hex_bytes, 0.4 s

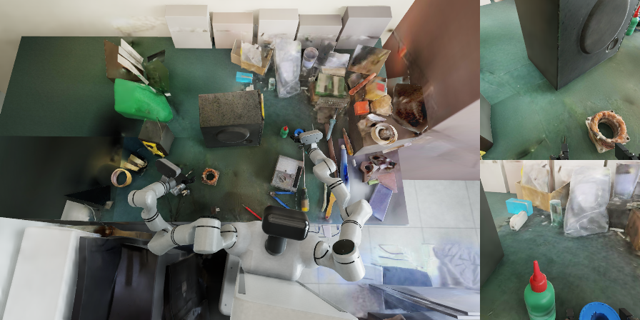R 289 1366 547, -19 64 75, 97 0 24, 62. L -250 1250 304, 33 82 47, 83 -1 -55, 64. Camera 1403, -1 96 28, 100 1 0

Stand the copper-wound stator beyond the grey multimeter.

8637FA6E5800800800038800800800800800800000
